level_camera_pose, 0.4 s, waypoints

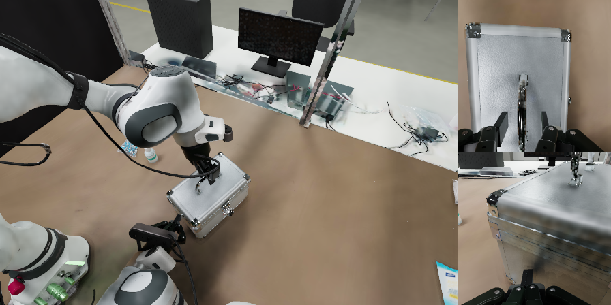R -176 720 239, 23 50 83, 96 0 -27, 0. L -70 588 330, 16 98 -15, 69 -22 -69, 44. Camera 792, 0 81 59, 100 0 0
R456680310523550583596500473000 L483647332516598485569478431044

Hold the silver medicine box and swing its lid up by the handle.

R456680310524550583596500473000 L482647332515597484568477430004
